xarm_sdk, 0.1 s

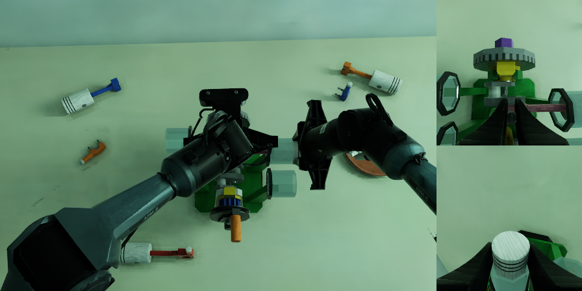R 363 -147 121, 28 25 -93, -96 2 -28, 40. L 370 -11 154, 46 -6 -88, -3 -100 5, 10. Camera 18 12 855, 44 0 -90, -2 -100 -1
right.set_servo_cartesian([363.0, -147.5, 121.4, -163.1, 14.0, -87.0])
right.set_gripper_position(337)
left.set_servo_cartesian([370.2, -11.4, 154.3, 176.5, -27.7, -0.1])
left.set_gripper_position(86)

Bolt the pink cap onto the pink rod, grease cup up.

right.set_servo_cartesian([362.5, -144.6, 121.3, -163.3, 14.5, -87.1])
right.set_gripper_position(0)
left.set_servo_cartesian([363.0, -39.6, 163.1, 171.9, -28.0, 0.2])
left.set_gripper_position(0)
